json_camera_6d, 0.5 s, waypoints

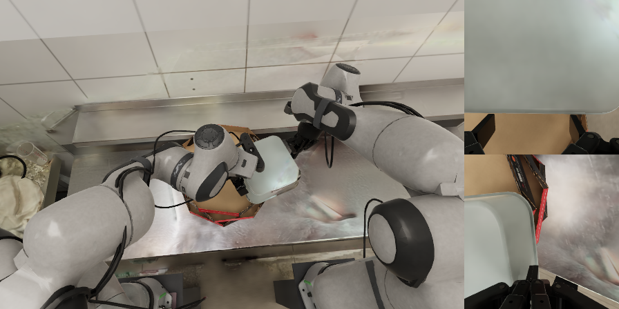R 216 1 980, -24 65 72, 89 -14 43, 0. L 18 80 940, 20 35 91, 41 82 -40, 88. Camera 1213, -1 -42 -91
{"right": {"position": [0.216, 0.001, 0.980], "rotation": [-0.376, -0.750, 0.544, 0.894, -0.138, 0.427], "gripper": 0.000}, "left": {"position": [0.018, 0.080, 0.940], "rotation": [0.890, -0.456, -0.021, 0.410, 0.818, -0.403], "gripper": 0.088}}

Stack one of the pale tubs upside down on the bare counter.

{"right": {"position": [0.244, 0.026, 0.964], "rotation": [-0.441, -0.724, 0.530, 0.860, -0.173, 0.479], "gripper": 0.000}, "left": {"position": [0.120, 0.075, 0.929], "rotation": [0.864, -0.501, -0.055, 0.446, 0.810, -0.382], "gripper": 0.088}}
